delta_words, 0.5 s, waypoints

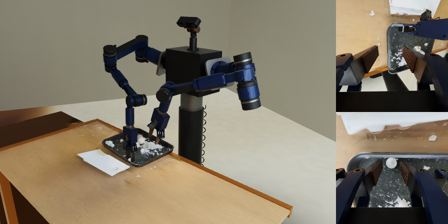R -212 817 1477, -2 99 -13, -67 9 74, 36. L -76 663 1410, -26 92 29, -62 -39 68, 49. Base. Camera 846, 0 34 94, 100 0 0

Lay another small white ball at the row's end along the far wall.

R right 0 tipaway 0 close 26 L right 0 tipaway 0 open 2 B500500500
